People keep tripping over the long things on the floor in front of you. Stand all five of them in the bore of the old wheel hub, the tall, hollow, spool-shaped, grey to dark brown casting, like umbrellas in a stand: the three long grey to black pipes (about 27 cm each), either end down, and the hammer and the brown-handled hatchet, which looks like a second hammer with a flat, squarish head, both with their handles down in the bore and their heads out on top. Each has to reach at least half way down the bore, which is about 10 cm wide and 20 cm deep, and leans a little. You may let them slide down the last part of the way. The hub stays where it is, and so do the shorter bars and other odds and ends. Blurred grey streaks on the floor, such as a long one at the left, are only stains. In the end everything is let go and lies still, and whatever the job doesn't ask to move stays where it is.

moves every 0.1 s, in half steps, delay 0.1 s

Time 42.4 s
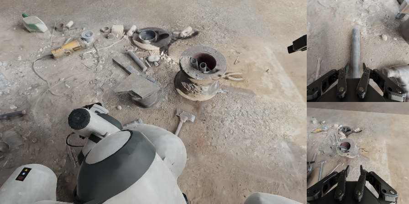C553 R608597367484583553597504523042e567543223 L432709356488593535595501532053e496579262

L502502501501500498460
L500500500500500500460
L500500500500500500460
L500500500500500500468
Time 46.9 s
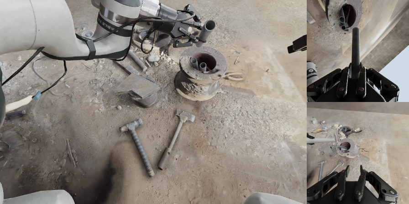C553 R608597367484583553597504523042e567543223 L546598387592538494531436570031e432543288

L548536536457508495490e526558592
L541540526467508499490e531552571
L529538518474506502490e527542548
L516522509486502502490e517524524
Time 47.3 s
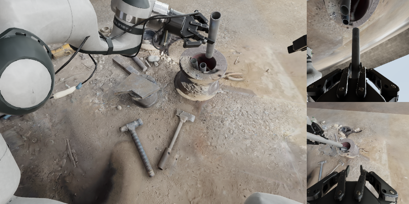C553 R608597367484583553597504523042e567543223 L555607394593530480532457585031e437554306

L505504503e505508506
L500496500
hold
hold
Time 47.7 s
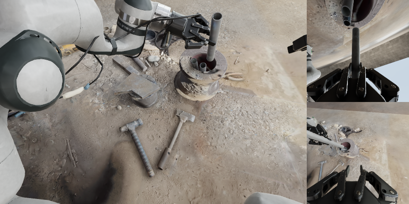C553 R608597367484583553597504523042e567543223 L557609395593530478533461586031e439557309

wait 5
L500516510
L503534519501502498490
L509556528
L514564529
L517564529
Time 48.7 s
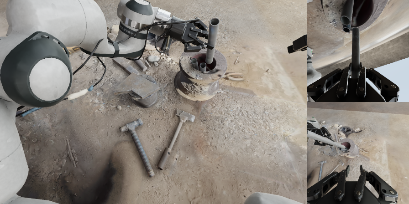C553 R608597367484583553597504523042e567543223 L557615398593529477533461586031e439560312

L515560528
L509538519
L509532516
L509530516
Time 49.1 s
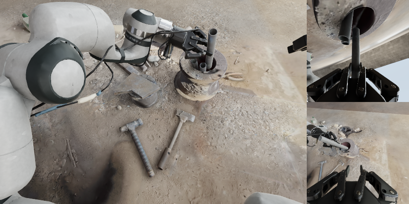C553 R608597367484583553597504523042e567543223 L560627403593529477533461586031e442569319

L510540517
L508526510
L504514508
L504514508
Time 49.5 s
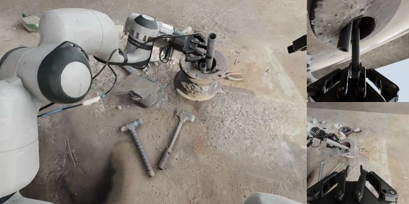C553 R608597367484583553597504523042e567543223 L561633405593529477533461586031e443573322

L506522509
L506520509
L505512506
L504510505
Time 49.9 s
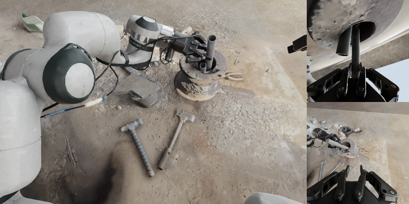C553 R608597367484583553597504523042e567543223 L561636406593529477534461586031e444575323

L504514508
L504514508
L504512505
L503504502
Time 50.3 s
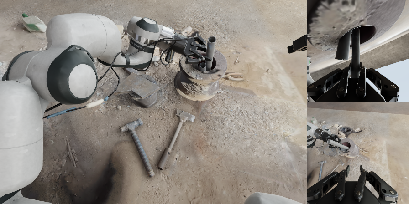C553 R608597367484583553597504523042e567543223 L562639407593529477534461586031e444577324

hold
hold
hold
hold
L502502501500498500514
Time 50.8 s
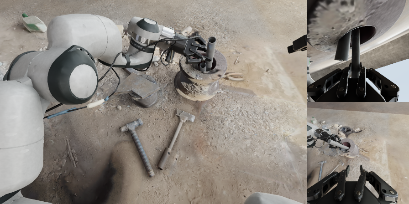C553 R608597367484583553597504523042e567543223 L562639407593529477533461586031e445578325

L500502500500500500510
L500500500498500499510
hold
hold
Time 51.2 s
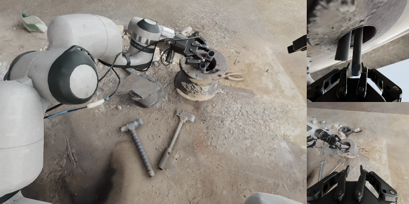C553 R608597367484583553597504523042e567543223 L562639407593529477534461586042e445578325

hold
hold
hold
hold
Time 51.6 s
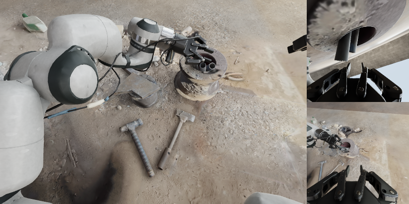C553 R608597367484583553597504523042e567543223 L562639407593529477533461586042e444577324

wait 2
L492472490
L484446481
L459426479
L441432483
L419440494
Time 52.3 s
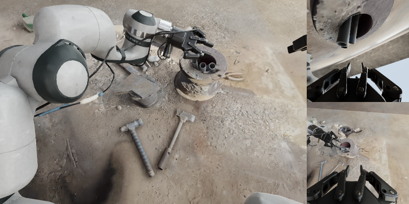C553 R608597367484583553597504523042e567543223 L559629405593529477533460586042e442571321

L407438501
L434458500
L469484495
L503508495
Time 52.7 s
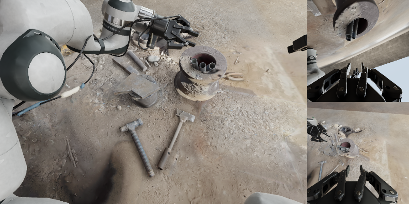C553 R608597367484583553597504523042e567543223 L542617405593528477533461586042e434562315

L503504500
L496498502
hold
hold
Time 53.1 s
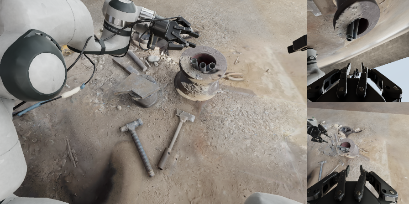C553 R608597367484583553597504523042e567543223 L543617405593529477533461586042e434562315

hold
L484500489508506496516
L467500477516514491516
L447502468522522486513
L441502466525526486500
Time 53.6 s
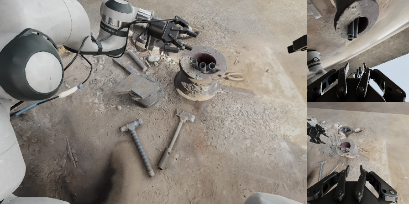C553 R608597367484583553597504523042e567543223 L539617402593526473537452580056e432562315

L443506463528526485500
L446508465528526485500
L449512465526526484500
L450514467526526484500
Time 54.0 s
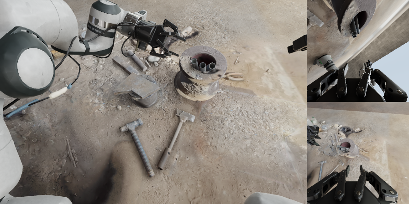C553 R608597367484583553597504523042e567543223 L527618395589523461544434561058e428562316

L450516470526526484500
L453516470526526484500
L455518471526526484500
L455522471526526484500
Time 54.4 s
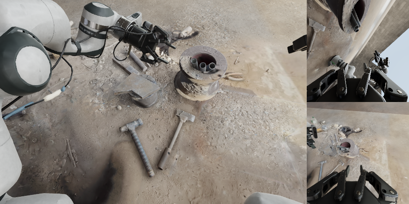C553 R608597367484583553597504523042e567543223 L518620389584521450544420541058e424564318

L456526472526526484500
L456526472526526484500
L459528471526526484500
L461528473526526484500
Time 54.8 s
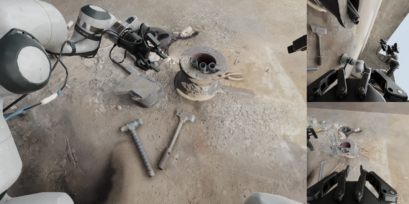C553 R608597367484583553597504523042e567543223 L508626381575522438538409514058e422567320

L462532474526526484500
L461534475526526484500
L464536475526526484500
L466536476526526484500
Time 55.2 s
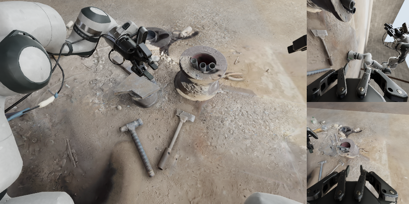C553 R608597367484583553597504523042e567543223 L500632376566526429527404490058e421569322

L467538477526528484500
L467540477526526484500
L469542478526526484500
L470542477526526484500
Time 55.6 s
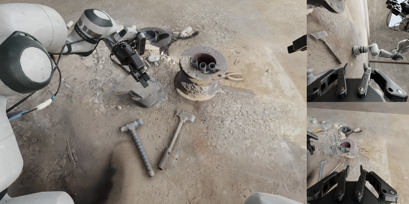C553 R608597367484583553597504523042e567543223 L493640371555533423511406468058e421570323

L472544478526526484500
L473544479526526484500
L473546479527526482500
L476548478527526482500
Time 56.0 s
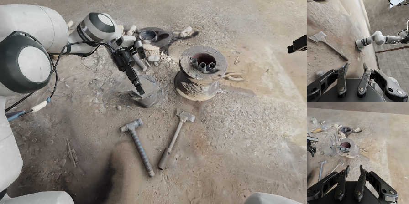C553 R608597367484583553597504523042e567543223 L488649366545541420491414451058e421570322

L479548478526526484500
L479548478526526484500
L479548481526526484500
L479550481526524484500
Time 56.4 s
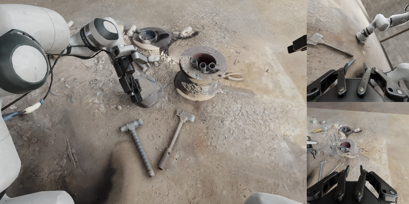C553 R608597367484583553597504523042e567543223 L483658362535551421470426439058e421567320

L481550482525524481500
L484550481525526481500
L485550482526526484500
L487550484526526484500
